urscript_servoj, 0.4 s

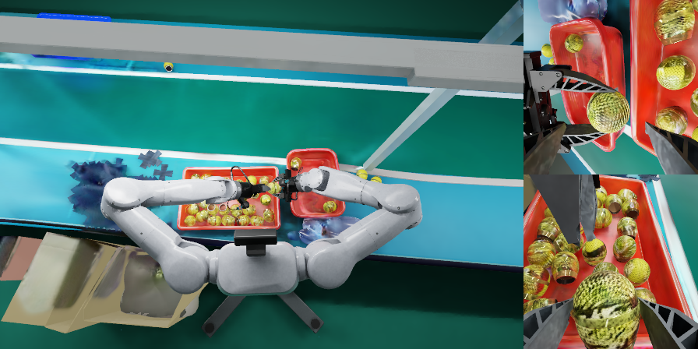R joints 18 -30 -54 -115 55 -1 21, 332 -74 161, 12 71 -70, 99 -5 12, 54. L joints -19 -43 48 -127 24 0 -6, 319 -27 202, 19 -73 -66, 9 68 -73, 69. Camera -14 -18 1310, 34 0 -94, -3 -100 -1
servoj([0.3188, -0.5285, -0.9441, -2.0067, 0.9597, -0.0217, 0.3627]) # right
rq_move(88) # right
servoj([-0.3392, -0.7512, 0.8401, -2.2097, 0.4159, -0.0064, -0.1101]) # left
rq_move(41) # left

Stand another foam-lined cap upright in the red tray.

rq_move(179) # right
servoj([-0.1735, -0.8620, 0.8113, -2.0640, 0.4578, 0.0318, 0.0351]) # left
rq_move(39) # left
